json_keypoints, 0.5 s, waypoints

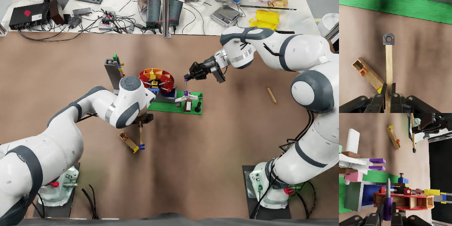R 464 -112 208, -20 82 -53, 0 54 84, 15. L 207 120 175, 0 1 -100, 10 -99 -1, 10. Camera -186 -5 1092, 45 -1 -90, 1 -100 2
{"right": {"points": [487.4, -210.6, 272.1, 463.9, -121.1, 193.9, 463.9, -102.3, 223.0]}, "left": {"points": [206.0, 118.7, 295.2, 208.0, 105.3, 175.1, 205.0, 134.6, 175.4]}}

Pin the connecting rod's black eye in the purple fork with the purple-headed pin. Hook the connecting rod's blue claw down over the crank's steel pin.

{"right": {"points": [481.5, -211.2, 253.4, 458.3, -119.6, 178.8, 459.2, -108.2, 195.2]}, "left": {"points": [206.0, 118.7, 295.2, 207.4, 109.9, 175.1, 205.4, 129.8, 175.3]}}
